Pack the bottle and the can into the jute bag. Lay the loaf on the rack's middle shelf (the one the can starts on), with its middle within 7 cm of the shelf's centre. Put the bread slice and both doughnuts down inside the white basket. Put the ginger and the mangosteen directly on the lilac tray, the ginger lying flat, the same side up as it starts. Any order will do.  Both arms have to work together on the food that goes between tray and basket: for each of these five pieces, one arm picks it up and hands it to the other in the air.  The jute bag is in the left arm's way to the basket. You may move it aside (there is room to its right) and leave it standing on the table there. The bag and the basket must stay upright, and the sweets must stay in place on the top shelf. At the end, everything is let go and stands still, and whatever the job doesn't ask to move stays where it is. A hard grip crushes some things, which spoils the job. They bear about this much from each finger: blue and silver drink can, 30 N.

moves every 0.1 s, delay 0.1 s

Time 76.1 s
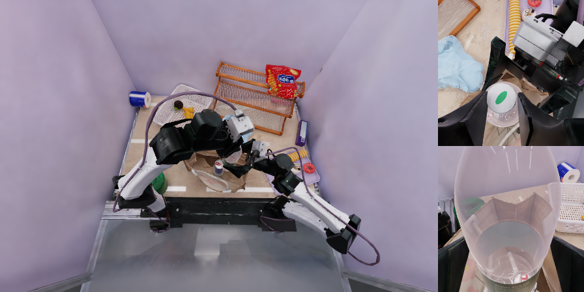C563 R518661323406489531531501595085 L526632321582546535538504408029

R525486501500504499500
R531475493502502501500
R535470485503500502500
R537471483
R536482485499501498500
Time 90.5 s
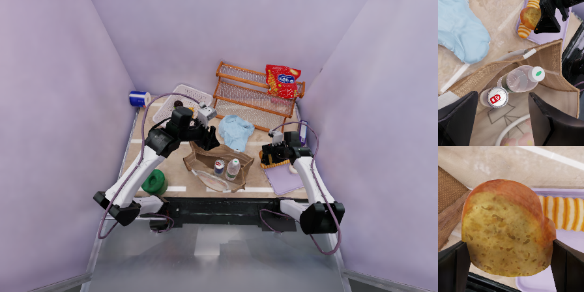C563 R578712342471586543593514534076 L506659340578549539558467426052

R472482524509483503490 L493509511481499496500
R468480526509481504490 L492510516480498495500
R467479527510480505490 L492509516479497494500
R459477530510476506490 L488508524476495492500
R454477530511474507490 L486511529474493492500
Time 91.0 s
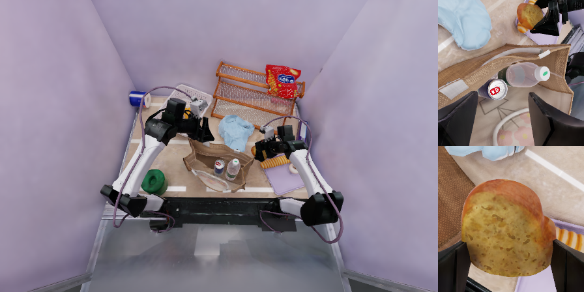C563 R567709348457582538582517555076 L499664349577555534563448442052

R454477530511473508490 L486513527473494492500
R454477530512473508490 L487511524473494491500
R467480523510480506490 L494505513481497493500
R466479522511480506490 L494503511481497492500
R464477522511480507490 L493502513480497492500
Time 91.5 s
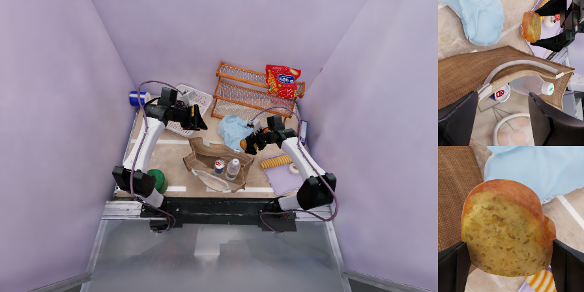C563 R553706356442576529563520575076 L492670361575559529566432467052

R468478521510482506490 L493500513483497492500
R464480520509481506490 L490505517480496493500
R462482518509479506490 L490508515478495493500
R466484515508482506490 L494502512482497493500
R462486513508480506490 L497506511482497493500
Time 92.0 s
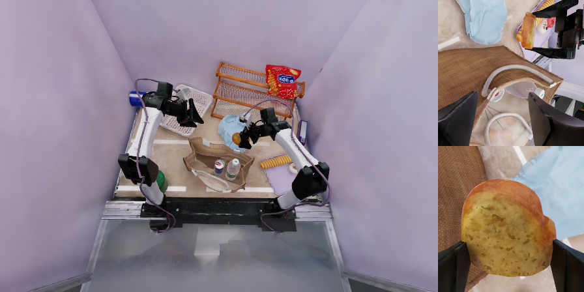C563 R542701363431569522545517588076 L487672369576561524565425487052

R461488511507479506490 L502509508482497493500
R465487511507482506490 L505506505486498493500
R461487511507481506490 L514510503489499494500
R464488508506481506490 L520511500492500494500
R465487509506482506490 L523512499494501495500
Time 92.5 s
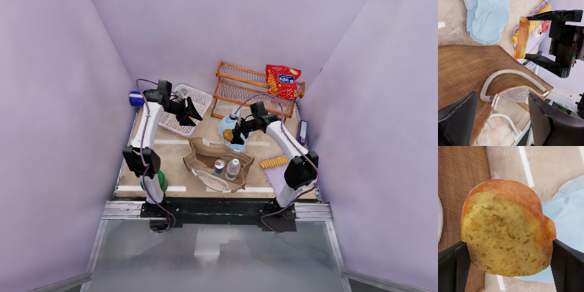C563 R528700369423563510522512597076 L485676374576562520563422506052

R468489506506483506490 L523511499496502495500
R474491502504485505490 L522505498499503496500
R476490502504487504490 L518502499501503496500
R479490502503488504490 L515501498501503496500
R482492499502490503490 L513500498501503497500
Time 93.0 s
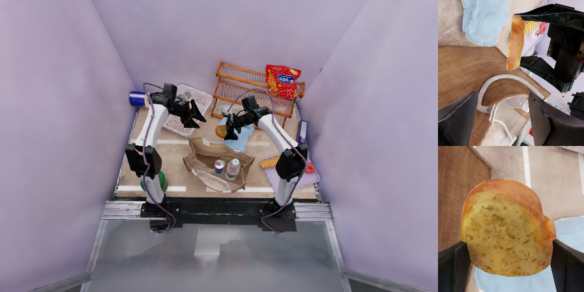C563 R518698373418558500505507600076 L490681375577562517561422511052

R486493498501492502490 L512498497501503497500
R487494497501493502490 L511497496501503497500
R487494498502493502490 L510497496501504497500
R486494499502493502490 L509497495501504498500
R486494499501493502490 L509496495501504498500
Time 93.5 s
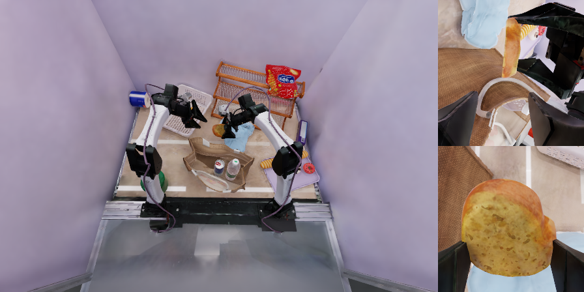C563 R514697374418557496498505600076 L491682375577561518560421511052

R489494498501494502490 L509496495501504498500
R492494496500495502490 L509496495501504498500
R495495495500497501490 L509496495501504498500
R495494496 L509496495501504498500
R495494497 L508496495501503498500
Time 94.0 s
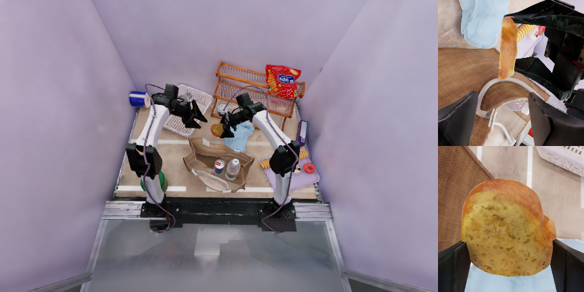C563 R512697375417556493494504600076 L491682375577561518560421511052

R495494497 L505496497501503498500
R495494497 L502496499501502498500
R495494497 L501496499
R495495497 L501496499
R497497498 L501496499
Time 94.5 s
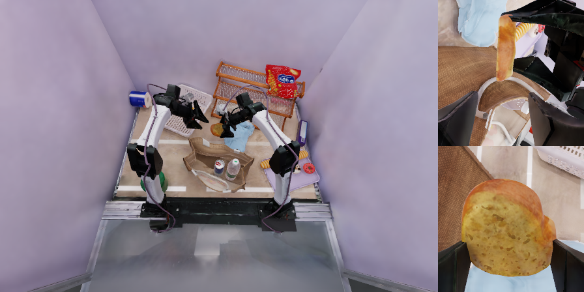C563 R512696375417556493494504600076 L493682374577561516561421510052

R498499498 L501497499
L501496499
L501497500
L500497500
L500497500
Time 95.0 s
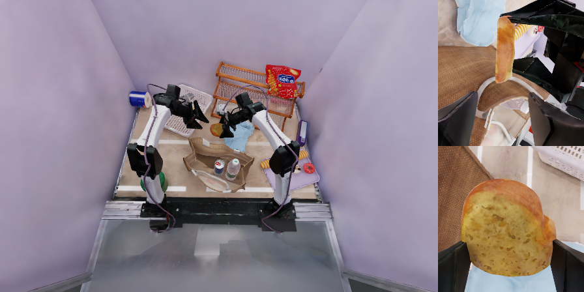C563 R511696374417555492493503600076 L493682374578561516560421510052

L500497500
L500497500
L500497500
L500498500
hold
hold
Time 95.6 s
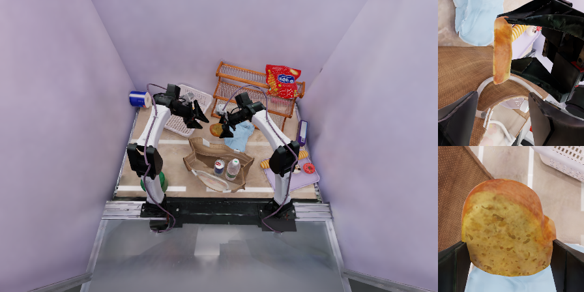C563 R511696374417555491492504600076 L493681374578560516559420509052

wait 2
L502502501
L505505501
L512510501
L519515502
L524520501
L523520501
L517517504500497501500
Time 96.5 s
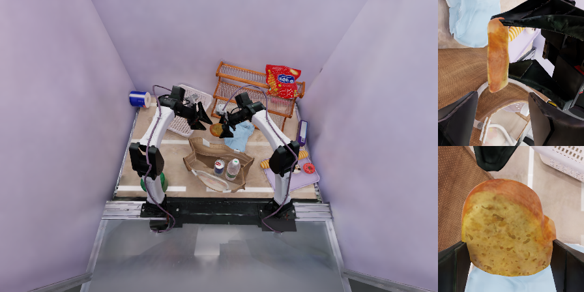C563 R511696374417555491492504600076 L498683373580559514559419506052

L512515506500495501500
L509513506500495502500
L508512506500495502500
L508510504501496502500
L507510504500496502500
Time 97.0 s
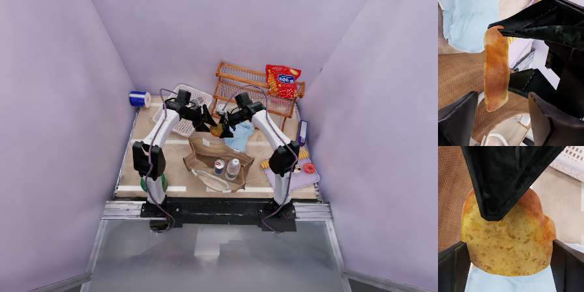C563 R511696374417555491492504600076 L504687373580558513558419507052

L506511503500496502500
L506510503500496502500
L505510503500496503500
L503508503500496503500
L501507503500496503500
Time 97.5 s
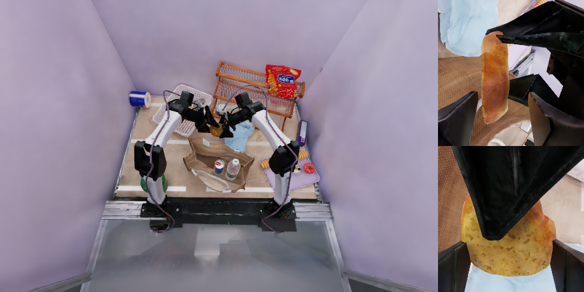C563 R511696374417555491492504600076 L507689373581558513557418506052

L499507504500496503500
L499507503499496503500
L498507503499496502500
L499507503499496502500
L499507502499497502500
L499506502499497502500
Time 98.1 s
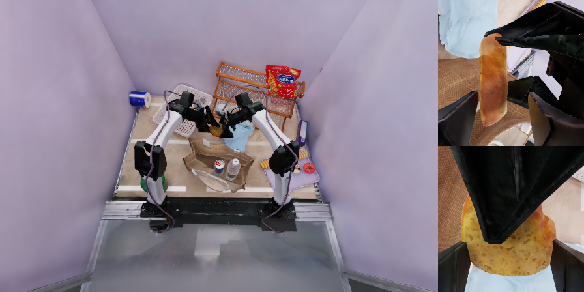C563 R511696374417555491492504600076 L507689373580558514557418506052

L498507502499497503500
L498507502499497503500
L498507502499497503500
L498507502499497503500
L498507502499497503500
L499506502499497502500
L499505501499497502500
L500503500
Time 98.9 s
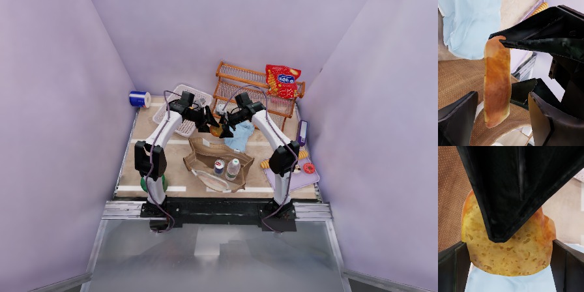C563 R511696374417555491492504600076 L507690374579559515559420508052

hold
hold
hold
hold
hold
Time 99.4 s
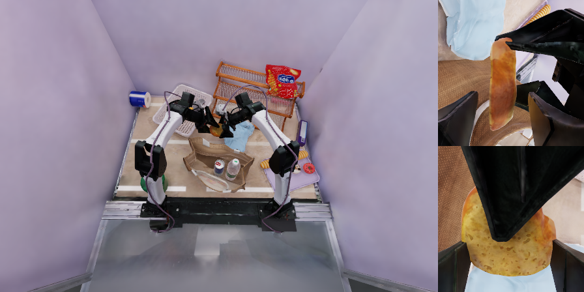C563 R511696374417555491492504600076 L507692374578560515560420509052

L501497500
L500496500
L500496500
L500497499
L500497499
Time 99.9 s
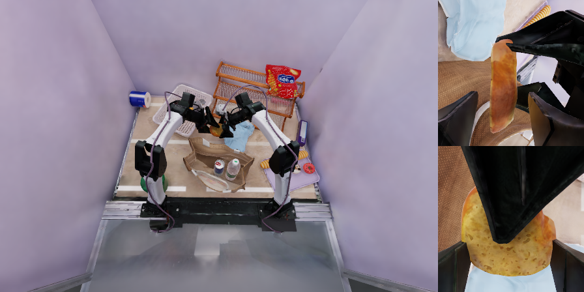C563 R511696374417555491492504600076 L507692374578560516560420509052

L500497499501501499460
L499496499501501499460
L500496499501501499467
L499497499501500500492
L499498499501500500495
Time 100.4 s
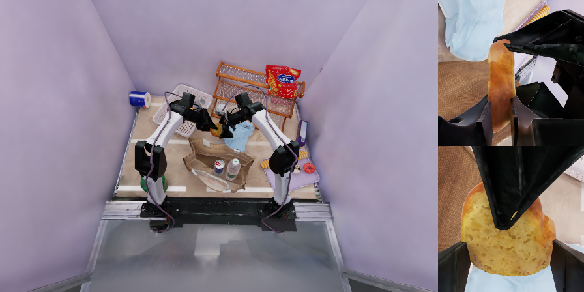C563 R510696374417555491492504600076 L507692374578560516559420509013

L499498499501500500495
L498498499501501500495
L499498499
L499498499
L498498499
L498498499
L498498499
L498498499
L498498499
L498498499
L499498499
L499498499
L500498498
L499498499
L500498499
L499498499
L500498498
L499498499
L500498499
L499498499
L500498499
L499498499
L500498498
L500498499
L500498499
L499498499
L499498499
R501500501500500500514 L499498499
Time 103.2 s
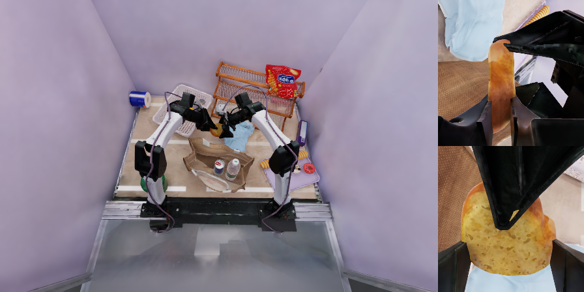C563 R510696374417555491492504600076 L507692374578560516559420510012

R500500500500500500511 L500498498
R500500500500500500509 L500498498
L500497499
L500497500
L501497500
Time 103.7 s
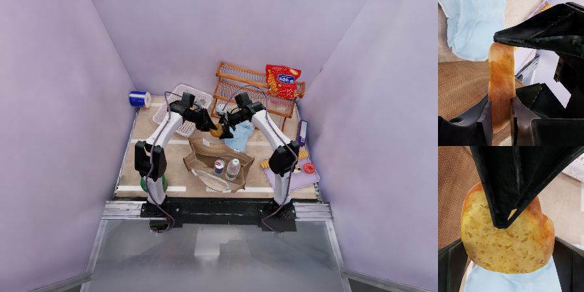C563 R510696374417555491492504600085 L507692374578560516560420507012

L501496500
R505500504500501500500 L501496500
R510500508500502500500 L501496500
R515497511500503500500 L501496500
R520494513500504500500 L501496500
R526489512500504499500 L501496500
R528485512501504497500 L501496500
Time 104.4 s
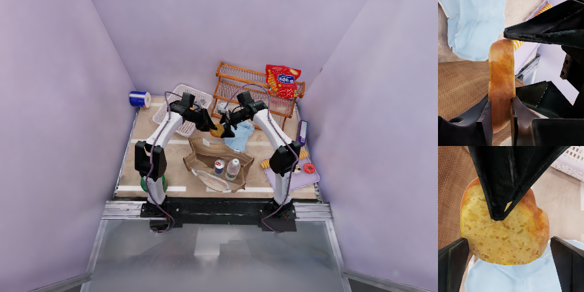C563 R513694375417555493494504600085 L507692374578560516560420506013

R533478509503503495500 L497493501499499498490
R535477500503502493500 L493489504500499497490
R529488494501501492500 L494488504500499497490
R535501487500500488500 L488483505501499496490
R542508483500499484500 L483481506502500496490
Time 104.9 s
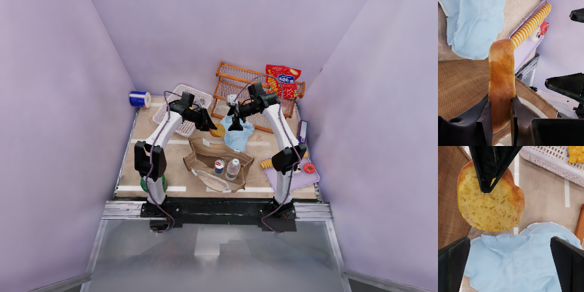C563 R522683379417556500497497600085 L506691374578560516560420507013

R542506483502499484500 L483482505502500496490
R548505481504499483500 L479483505502500497490
R550504479506499482500 L476486503502501498490
R552506476505498480500 L473487502
R553507477506498479500 L465492504503502501490
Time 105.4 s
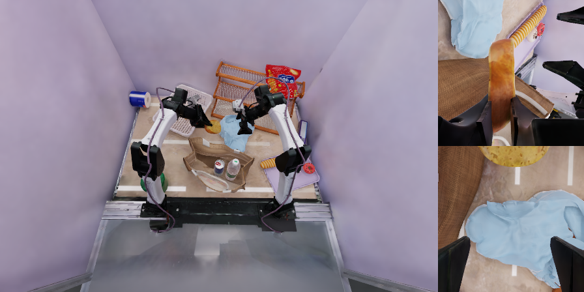C563 R535686375427568500495495600085 L499686376579558518559419505013

R553510479506497479500 L459499505503502504490
R555512478505497479500 L454506506503503506490
R542508483504498483500 L467510504501503504490
R540505485505498484493 L466518504500503505490
R540506486506497483493 L465525504499504506490
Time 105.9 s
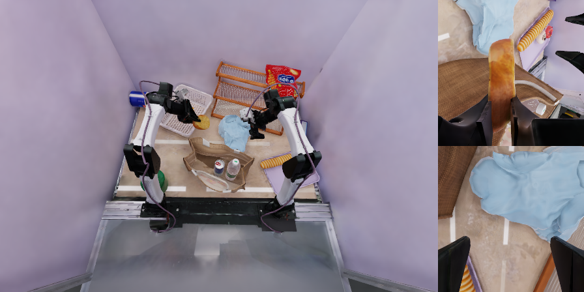C563 R551688370440580504491489599085 L485681378576560523563422497013

R545508485506497482494 L457526508499504507490
R541505488506498484500 L461523509499503506490
R540505486506498484500 L459522507500503506490
R539506484505497483500 L458522504500504507490
R542509481504496481500 L453522506501504507490
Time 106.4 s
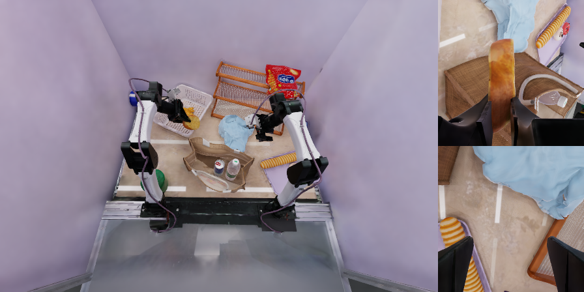C563 R561689367451587508487484598078 L473684380573564523567426492013

R535506486504497484500 L462521506499503506490
R540507484504496483500 L465526509501505507490
R544508481504495481500 L469529512502507508490
R544508481503495481500 L472527514503507508490
R545507481504495480500 L479533522504507509490
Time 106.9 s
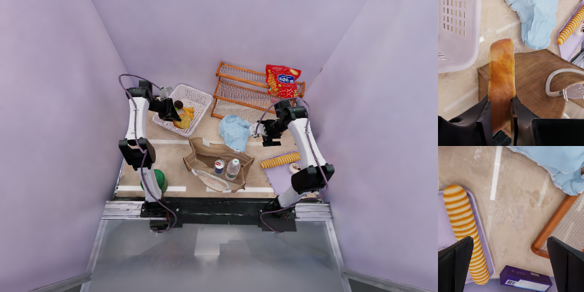C563 R572692362465593510480483596078 L460687383570567524572433482013

R545507483505494480500 L487538528505507510490
R545509482504495480500 L495539532506507510490
R544509481504495481500 L500544534505506510490
R542510480505495482500 L505546536505506509490
R541512478504495482500 L507547539505505509490
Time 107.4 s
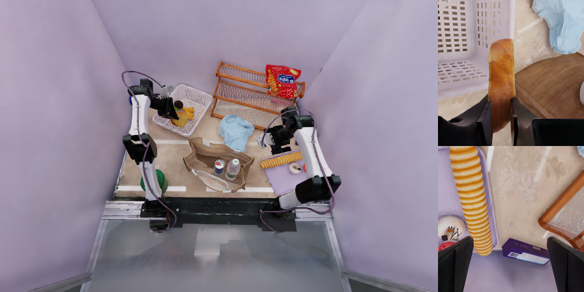C563 R586694355483597514471481594078 L455696393564573525576444469013

R537519476504496484500 L506552536504503508490
R533523478503496486500 L505555530502502507490
R526524481502497488500 L503549522500500506490
R520525489501498490500 L502549516499499504490
R514525495501499492500 L502549510497499502490
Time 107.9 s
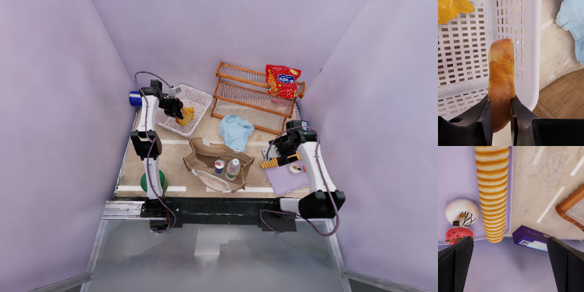C563 R596701346493598518464481592078 L458708403559576527579452461013

R512525497500500494500 L502547506495498501490
R511521497500500494500 L502537506497498501490
R510515497501501495500 L503532507497498500490
R510512497500501495500 L504532504496498500490
R510511496500501495500 L504529503496497500490
